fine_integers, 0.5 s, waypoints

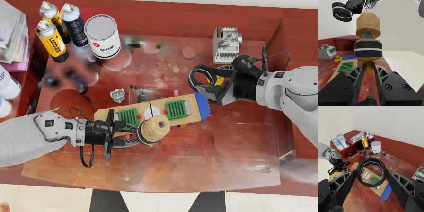R 463 -108 296, 39 74 -55, 77 -59 -24, 70. L 341 51 147, 5 -98 -21, -100 -6 1, 22. Camera 103 -12 972, 38 2 -93, 6 -100 0
46257,-10823,29628,-21548,-9000,-9748,6954,34119,5106,14684,14130,-13246,11305,2190

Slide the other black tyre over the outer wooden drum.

41930,-3228,29685,-16392,-12767,-9345,2831,34122,5106,14689,14138,-13237,11320,0
